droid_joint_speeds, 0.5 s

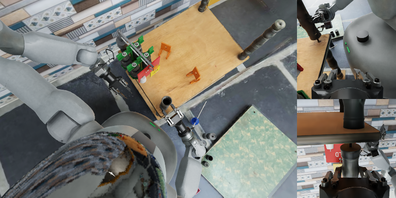R joints -73 67 12 98 -143 -23 65, 295 47 446, 17 92 34, -98 18 1, 42. L joints 55 20 23 -120 -25 -34 29, 213 231 385, 3 -75 -66, -95 17 -24, 39. Camera 128 8 1257, 16 14 -98, 67 -75 0

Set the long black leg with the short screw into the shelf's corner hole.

[-0.01, 0.05, 0.03, -0.03, -0.02, 0.00, 0.05, 1.00, 0.00, 0.00, 0.00, 0.00, 0.00, 0.00, 0.00, 0.58]
